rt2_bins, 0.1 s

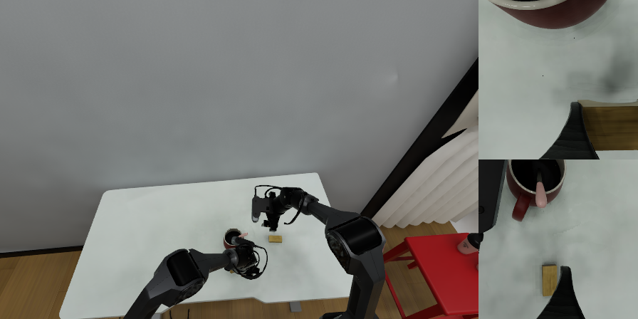R 377 -135 198, 20 31 -93, 98 -13 17, 61. L 237 -18 52, 13 11 -98, -34 -93 -15, 58. Camera -45 -29 1039, 65 -3 -76, -8 -100 -3

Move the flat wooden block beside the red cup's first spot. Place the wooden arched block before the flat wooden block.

0 129 132 137 129 125 129 98 132 106 127 119 120 134 138
